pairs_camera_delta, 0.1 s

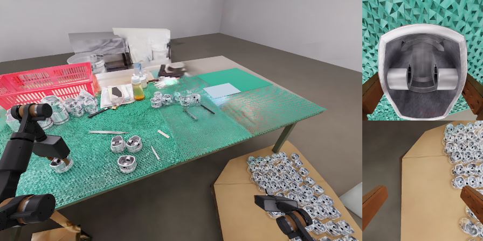R 424 398 807, 1 24 97, 100 4 -2, 72. L -551 186 713, -1 77 64, 99 9 -10, 58. Base. Camera 663, 1 -77 -64

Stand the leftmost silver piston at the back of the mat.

R: position x=+0 y=+0 z=+0 rotation rx=+0.1 ry=+0.0 rz=-0.1 | L: position x=-35 y=+5 z=-8 rotation rx=-0.1 ry=+0.3 rz=+0.5 grip=-41 | base forward=+0 left=+0 turn_left=+0.1
